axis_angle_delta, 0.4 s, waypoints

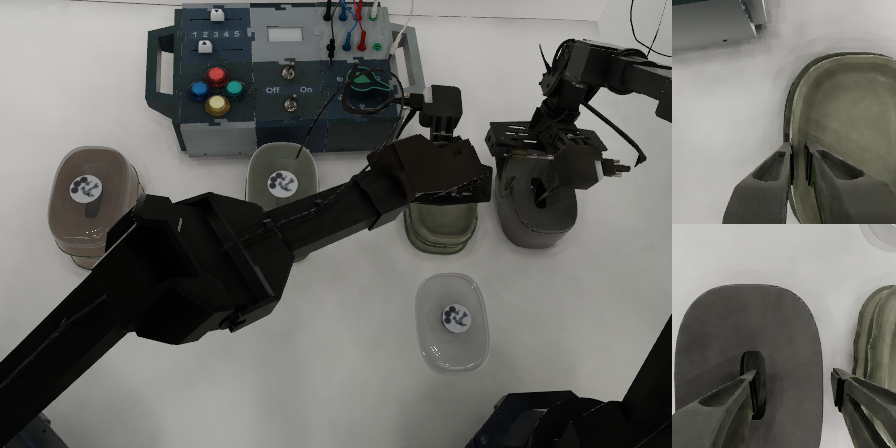R 360 -341 52, -37 9 -92, 1 100 9, 47. L 360 -191 51, 34 -3 -94, -9 -100 0, 6. Camera 4 -2 767, 39 -9 -92, -4 -100 8

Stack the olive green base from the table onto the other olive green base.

right position: 0.4 0.0 3.7; rotation: -0.17 -0.99 -0.04 1.5; gripper: 4.7
left position: -0.2 -0.1 -1.2; rotation: 0.79 0.48 -0.38 0.7; gripper: 0.0
